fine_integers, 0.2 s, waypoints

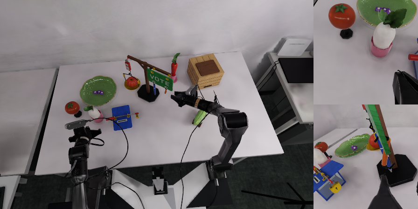R 396 -122 156, 56 81 -19, 72 -59 -37, 38. L 208 343 204, 73 18 -66, 22 -98 -2, 0. Camera -148 1 1034, 49 -1 -87, -7 -100 -3
39646,-12244,15579,-18728,-5618,-12563,3807,20805,34267,20438,-27526,-2906,-12412,0

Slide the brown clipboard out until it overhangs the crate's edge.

39230,-12335,15781,-18724,-5510,-12499,3832,20803,34269,20442,-27523,-2913,-12404,0
